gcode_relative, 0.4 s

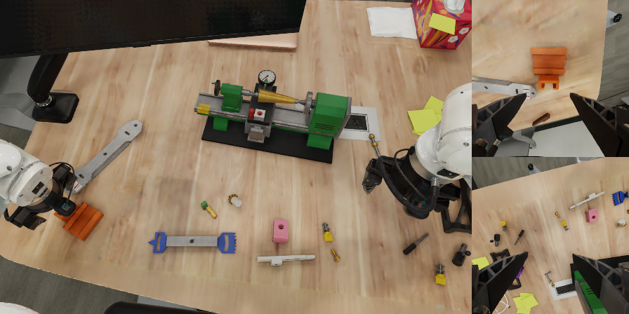R 351 -285 207, 0 0 -100, 26 97 0, 80. L 286 437 87, 9 24 -97, -93 36 0, 80. Camera 81 -15 802, 47 6 -88, 13 -99 0

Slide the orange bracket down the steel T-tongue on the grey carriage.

T2 G91 G1 X0.5 Y0.0 Z-9.7 A0.5 B0.1 C-0.4 S73.8
